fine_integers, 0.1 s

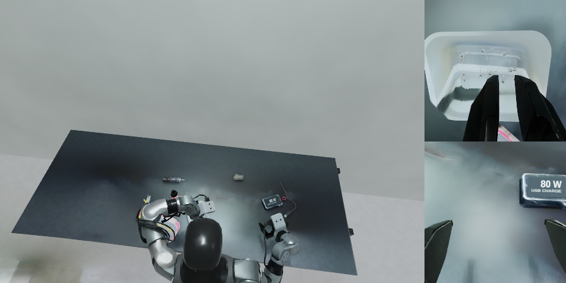R 238 -275 107, 72 32 -62, 40 -92 -2, 82. L 243 44 75, 8 -22 -97, -93 -36 0, 14. Camera -98 -9 1217, 57 2 -82, 7 -100 2
23845,-27466,10721,-26080,-5317,-12641,8180,24342,4399,7464,24599,-16953,2945,1396

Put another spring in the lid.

23852,-27479,10735,-26086,-5320,-12649,8180,24631,3348,7380,24640,-16899,2976,1426
